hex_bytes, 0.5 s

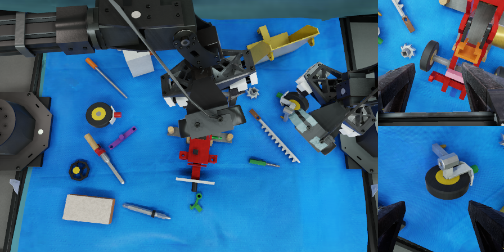R 281 539 172, -3 99 13, -68 -11 72, 62. L 59 464 160, 31 94 -14, -94 28 -17, 46. Camera 657, 1 97 23, 100 -1 0

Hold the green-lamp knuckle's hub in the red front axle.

7E78518C0B1274773F013AE27FA7BAA0F89F5A0584
